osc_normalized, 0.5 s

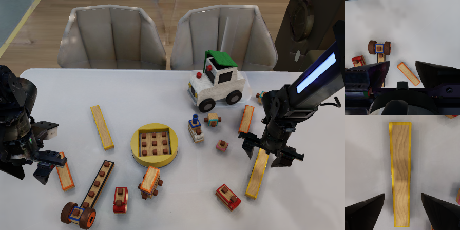R 355 -276 39, 0 1 -100, 55 84 1, 58. L 297 304 178, -15 11 -98, 31 95 6, 51. Camera 5 27 702, 64 -7 -76, -11 -99 0

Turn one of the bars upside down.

[-0.002, 0.003, 0.001, 0.000, 0.000, 0.000, -0.36, 0.000, 0.000, 0.000, -0.003, 0.001, -0.003, -0.23]
